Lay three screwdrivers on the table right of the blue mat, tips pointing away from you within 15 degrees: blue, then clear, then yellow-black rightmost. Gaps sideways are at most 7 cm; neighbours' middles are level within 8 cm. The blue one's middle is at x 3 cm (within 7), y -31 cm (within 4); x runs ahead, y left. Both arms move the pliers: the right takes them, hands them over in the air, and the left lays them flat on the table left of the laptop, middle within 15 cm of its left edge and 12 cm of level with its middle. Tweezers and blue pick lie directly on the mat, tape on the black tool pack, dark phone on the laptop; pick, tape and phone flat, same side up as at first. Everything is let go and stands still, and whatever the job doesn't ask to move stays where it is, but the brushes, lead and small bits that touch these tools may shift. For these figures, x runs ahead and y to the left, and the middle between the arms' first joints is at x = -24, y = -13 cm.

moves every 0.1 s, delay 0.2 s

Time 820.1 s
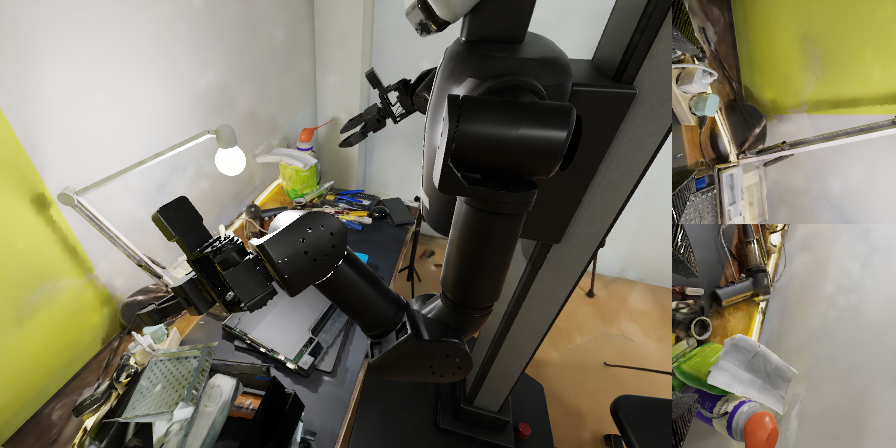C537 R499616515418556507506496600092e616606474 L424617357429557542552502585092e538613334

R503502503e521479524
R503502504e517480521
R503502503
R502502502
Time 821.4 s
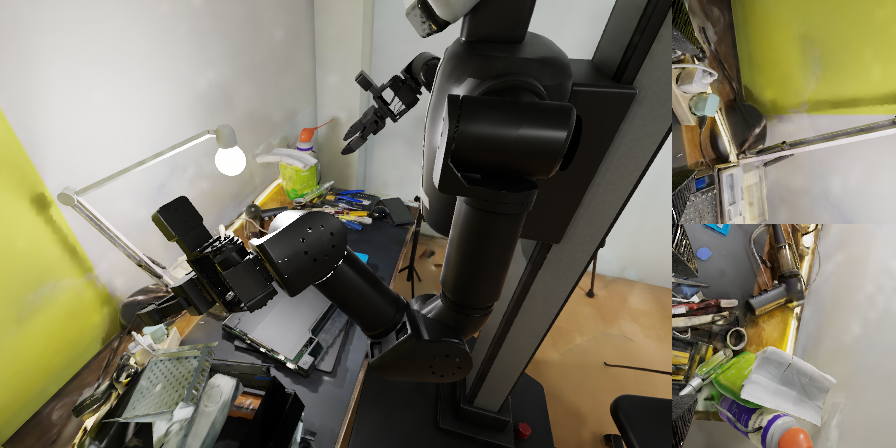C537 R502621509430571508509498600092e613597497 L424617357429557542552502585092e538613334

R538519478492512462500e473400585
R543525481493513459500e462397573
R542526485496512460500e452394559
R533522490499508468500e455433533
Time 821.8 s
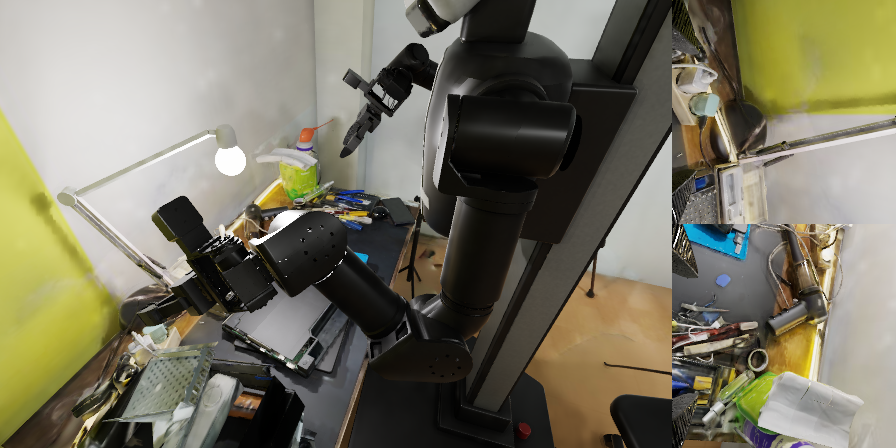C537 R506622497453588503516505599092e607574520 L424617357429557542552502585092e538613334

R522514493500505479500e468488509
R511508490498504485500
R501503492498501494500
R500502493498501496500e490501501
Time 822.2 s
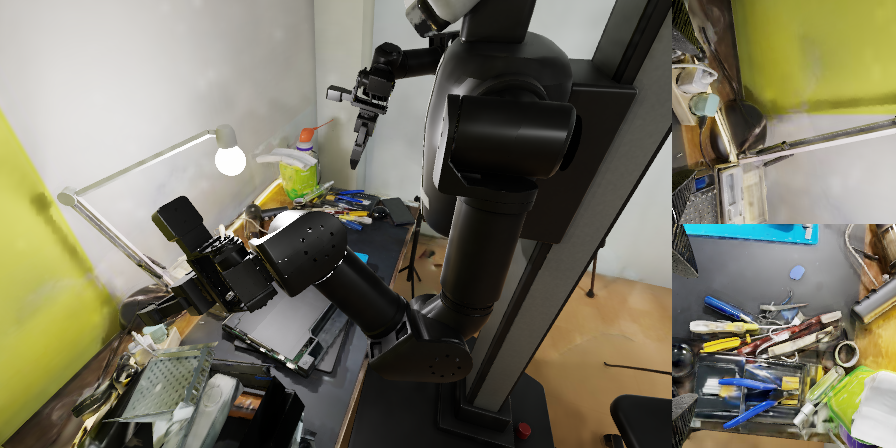C537 R516629493486599504526500597092e594557531 L424617357429557542552502585092e538613334

R503503494499501494500e489499501
R503503495499501494500
R502502494499501496500
R502502494499501496500
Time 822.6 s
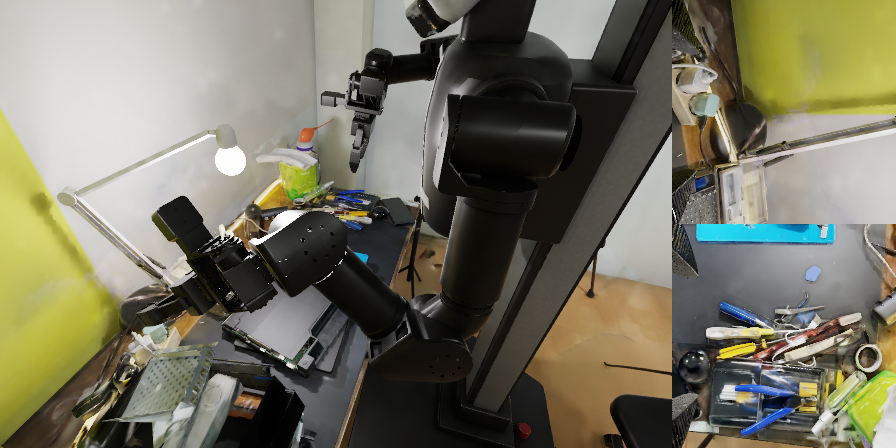C537 R517630491493600502527500596092e589560531 L424617357429557542552502585092e538613334

R503502494498501496500e492497501
R502502494498501496500e491493502
R502501499500501497500
hold
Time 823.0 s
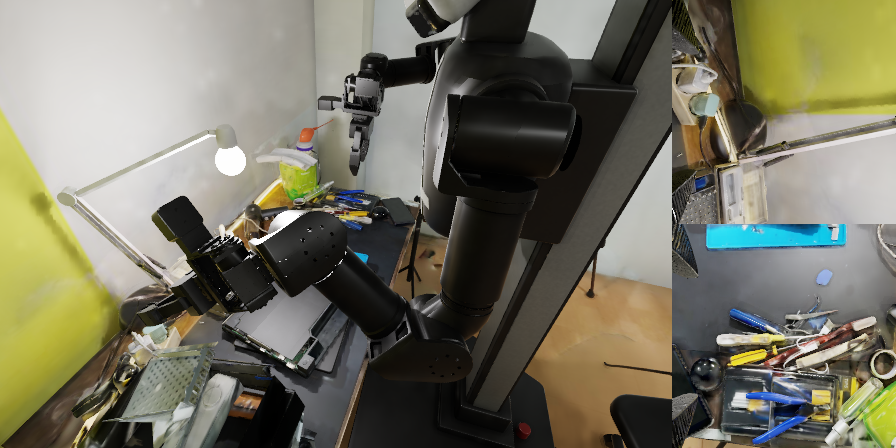C537 R518630489498600500528501596092e587561531 L424617357429557542552502585092e538613334

hold
hold
hold
R496511509500501499460
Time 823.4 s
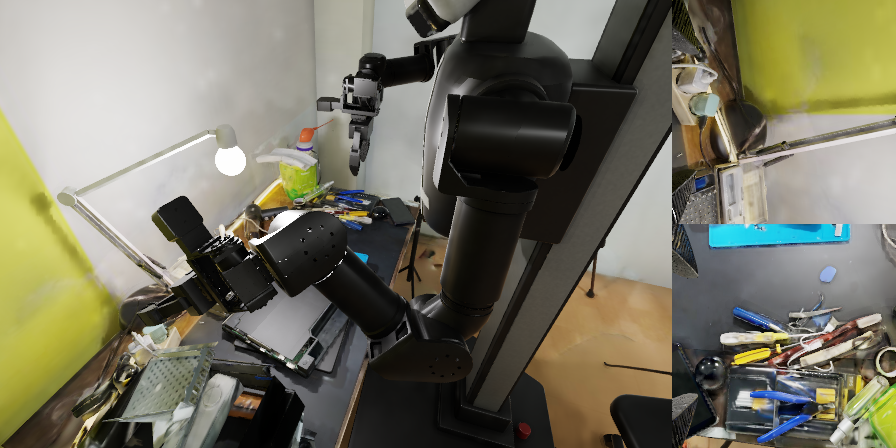C537 R518631489500600500529500596092e586560531 L424617357429557542552502585092e538613334

R494522519501502499460
R493527522501503499460
R495527522501503499465e497499500
R494528523501503499480e496498501
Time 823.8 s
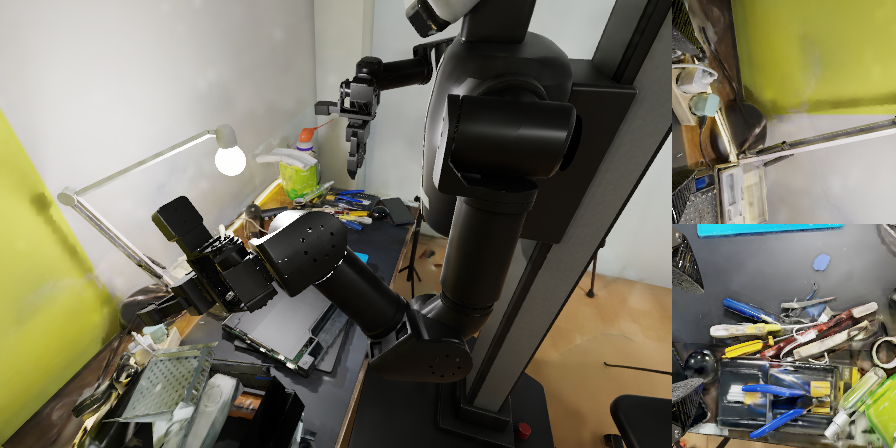C537 R516636493500600501530499595064e585562531 L424617357429557542552502585092e538613334

R494525525502503499488
R494525523502503500500
R494526522501503500500
R495525520501503499500
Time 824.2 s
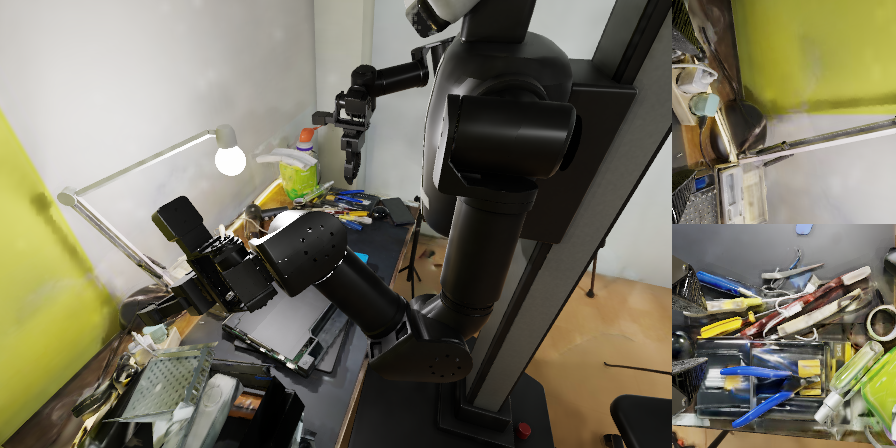C537 R514647503501600503534497594037e583563530 L424617357429557542552502585092e538613334

R497516513
R498512509
R497513511501501500500
R497512511
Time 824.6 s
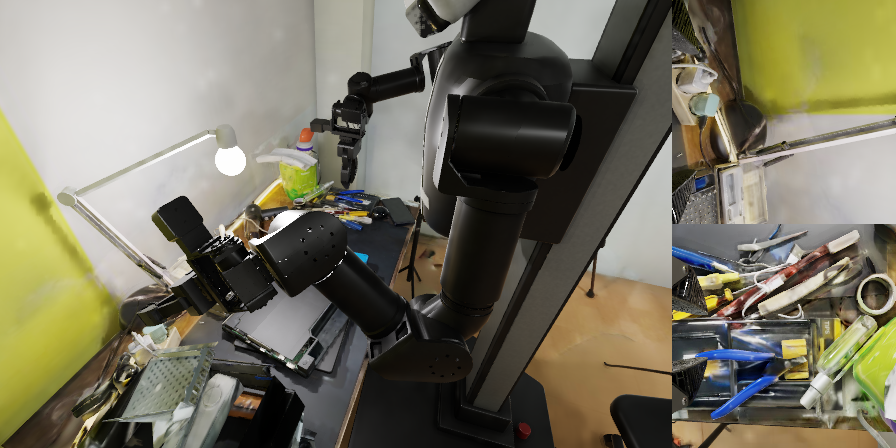C537 R512655510501600504537496593036e581566529 L424617357429557542552502585092e538613334

R498510508
R498508506500501499500
R498506505
R498505504
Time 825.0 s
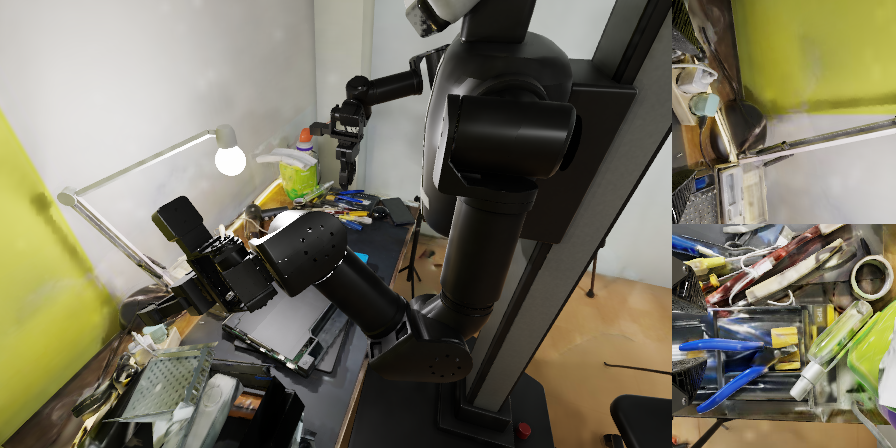C537 R511660513502600505539495592036e580568528 L424617357429557542552502585092e538613334

R499505504
R499505503
R499504504500501500500
R499504504
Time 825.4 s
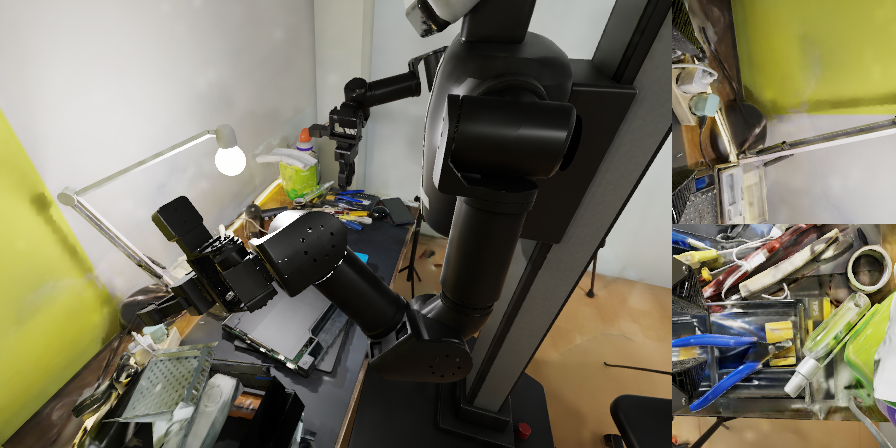C537 R510661515502600505539495592036e579569528 L424617357429557542552502585092e538613334

R499502502
hold
hold
hold
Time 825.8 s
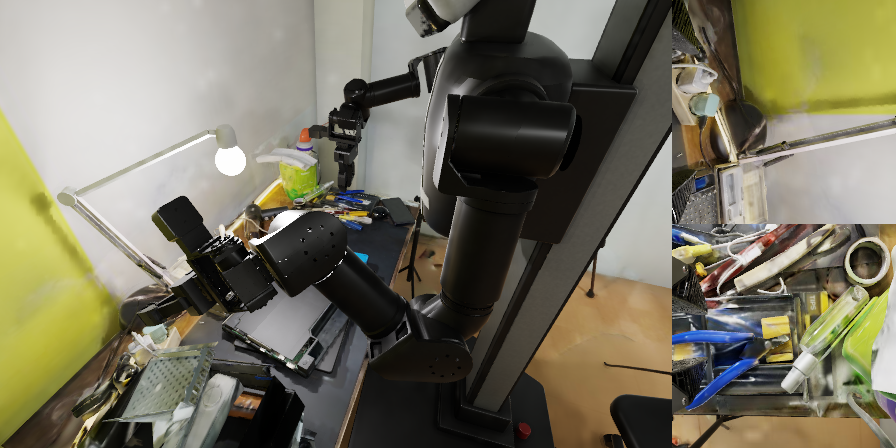C537 R510662516502600505540495592036e578569528 L424617357429557542552502585092e538613334

R500508501501499500491
R500515502501498500491
R501517500500498500493
R502513500
R502508500
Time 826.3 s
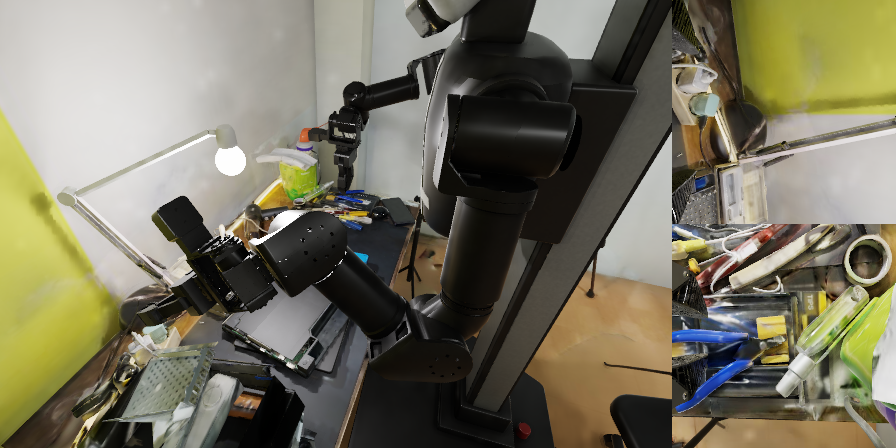C537 R509667516502600506538494592028e577571527 L424617357429557542552502585092e538613334

R501507501
R501507501
R502507500
R502507500
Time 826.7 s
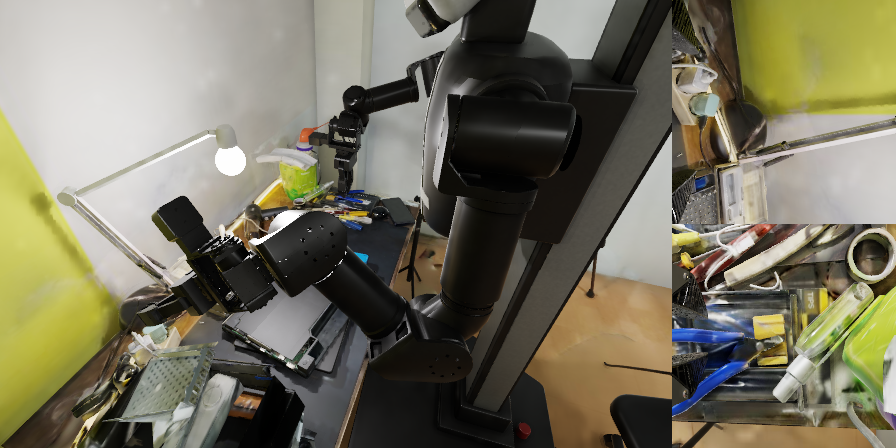C537 R509669517502600505538494592028e577572526 L424617357429557542552502585092e538613334

R501507500
R501506500
R501505500
R501503500
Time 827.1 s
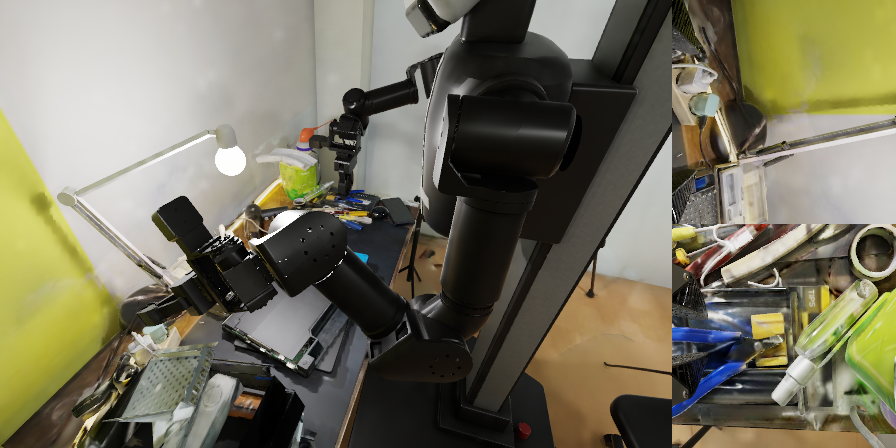C537 R510672517502600505538494592028e577573526 L424617357429557542552502585092e538613334

hold
hold
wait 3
R500500500500500500472
R500500500500500500472
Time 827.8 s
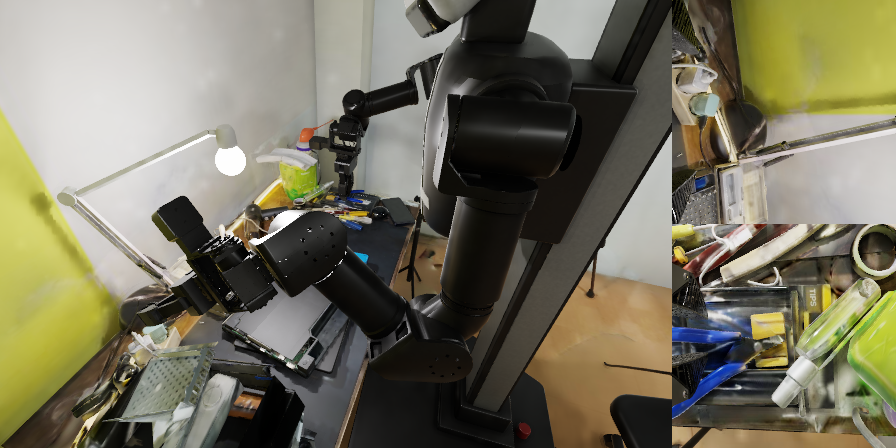C537 R510672517502600505538494592028e577573526 L424617357429557542552502585092e538613334

R500500500500500500481
R500500500500500500489
R500500500500500500488
R500500500500500500488
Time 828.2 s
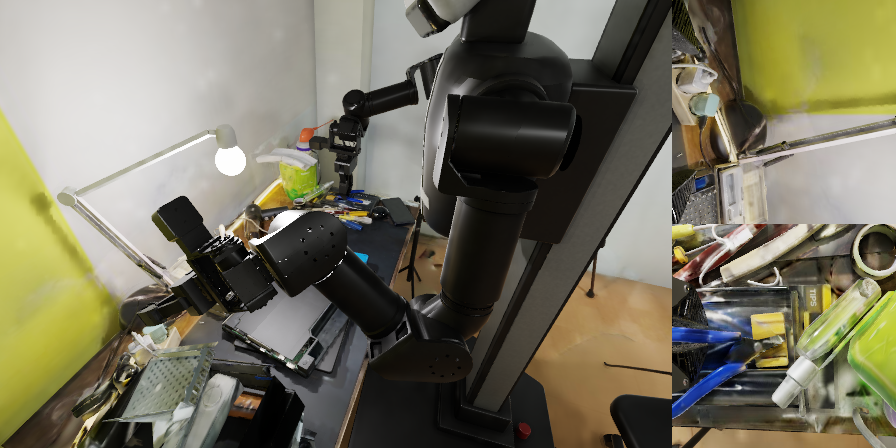C537 R510672517502600505538494592012e577572526 L424617357429557542552502585092e538613334

R503479494
R507458488
R503468493
R500489499
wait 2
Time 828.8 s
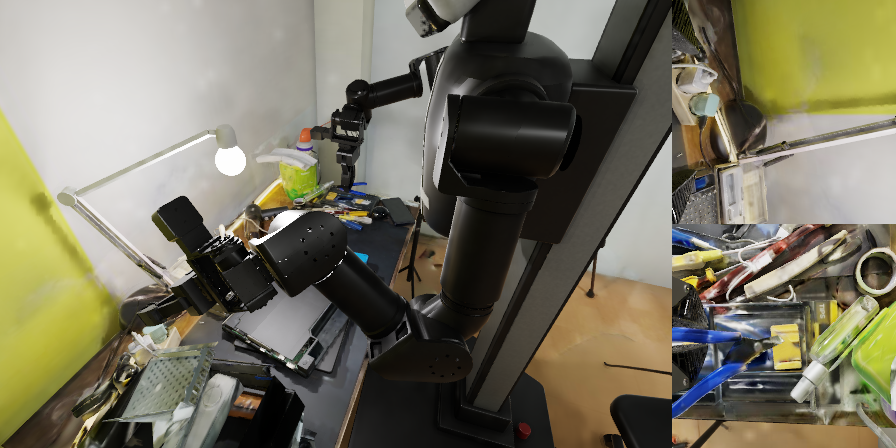C537 R511662513502600505538495592012e580569528 L424617357429557542552502585092e538613334

hold
Le501497485
Le501493471
L501499495e502490464
L501499495e502488464
